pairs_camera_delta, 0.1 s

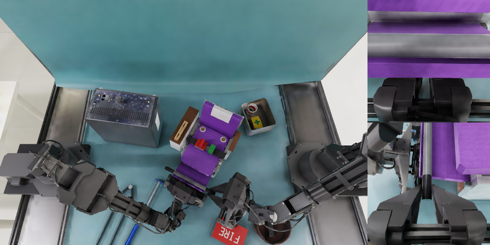R 94 226 716, -68 -4 73, 46 -80 38, 12. L 45 183 829, 47 -67 58, 88 44 -21, 5. Camera 860, 0 -42 -91

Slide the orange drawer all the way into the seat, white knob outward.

R: position x=+0 y=+0 z=+0 grip=-6 | L: position x=+5 y=-12 z=+5 rotation rx=+0.2 ry=-0.5 rz=-0.1 grip=+1
